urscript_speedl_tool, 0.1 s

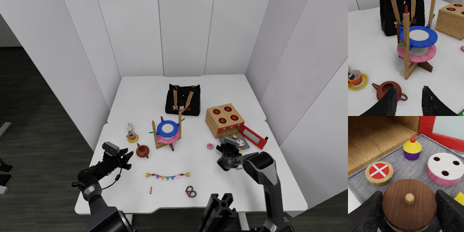R 330 918 596, 40 48 78, 89 -1 -45, 57. L -228 707 432, 46 44 77, 86 1 -51, 26. Camera 961, -1 73 68, 100 2 0

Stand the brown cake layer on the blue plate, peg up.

speedl(in_tool([0.078, -0.010, -0.046, 0.00, 0.00, 0.00]), a=5) # right
rq_move(142) # right
speedl(in_tool([0.000, 0.000, 0.000, 0.00, 0.00, 0.00]), a=5) # left
rq_move(187) # left
